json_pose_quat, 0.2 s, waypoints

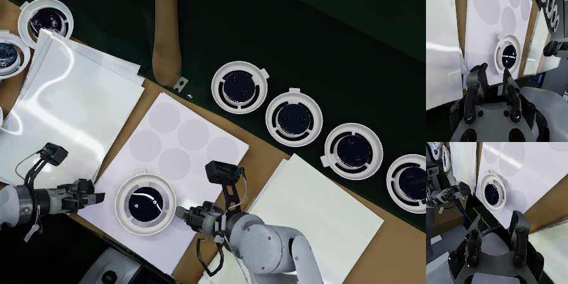R 237 73 127, -7 68 -73, 35 -66 -66, 60. L 160 285 82, 51 -51 -69, 12 -75 65, 31. Camera 233 14 954, 19 11 -98, 50 -86 0
{"right": {"position": [0.237, 0.073, 0.127], "rotation": [0.368, -0.912, -0.179, -0.035], "gripper": 0.060}, "left": {"position": [0.160, 0.285, 0.082], "rotation": [0.321, 0.906, 0.147, 0.232], "gripper": 0.031}}

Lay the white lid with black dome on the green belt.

{"right": {"position": [0.238, 0.073, 0.127], "rotation": [0.369, -0.912, -0.178, -0.035]}, "left": {"position": [0.183, 0.257, 0.042], "rotation": [0.320, 0.907, 0.141, 0.234], "gripper": 0.030}}
